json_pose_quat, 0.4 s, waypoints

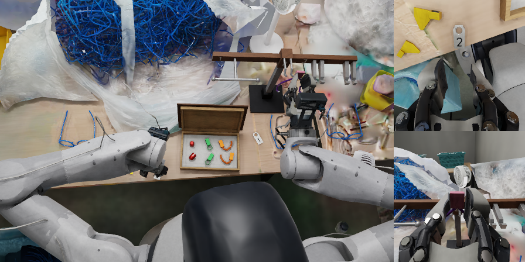R 499 -225 348, 97 0 24, 2 -100 -6, 21. L 279 196 81, -2 0 -100, -27 -96 0, 35. Camera 45 54 1144, 34 0 -94, 2 -100 0
{"right": {"position": [0.499, -0.225, 0.348], "rotation": [0.025, -0.618, 0.019, -0.786], "gripper": 0.021}, "left": {"position": [0.279, 0.196, 0.081], "rotation": [0.001, 0.990, -0.137, -0.010], "gripper": 0.035}}

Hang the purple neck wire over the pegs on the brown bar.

{"right": {"position": [0.513, -0.219, 0.349], "rotation": [0.024, -0.614, 0.013, -0.789], "gripper": 0.000}, "left": {"gripper": 0.036}}
